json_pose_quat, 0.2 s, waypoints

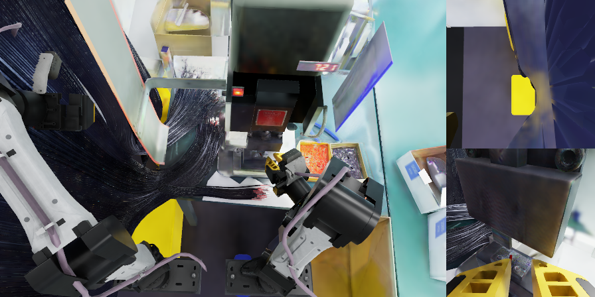R 289 -149 131, 83 53 -17, 54 -84 1, 15. L 273 295 385, 48 -1 -88, -2 -100 -1, 94. Camera -26 -29 898, 41 2 -91, 3 -100 0
{"right": {"position": [0.289, -0.149, 0.131], "rotation": [0.176, -0.733, -0.219, -0.619], "gripper": 0.015}, "left": {"position": [0.273, 0.295, 0.385], "rotation": [0.000, -0.969, 0.010, -0.245], "gripper": 0.094}}

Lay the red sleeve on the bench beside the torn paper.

{"right": {"position": [0.286, -0.137, 0.122], "rotation": [0.191, -0.744, -0.212, -0.604], "gripper": 0.014}, "left": {"position": [0.273, 0.294, 0.385], "rotation": [0.000, -0.969, 0.011, -0.246]}}
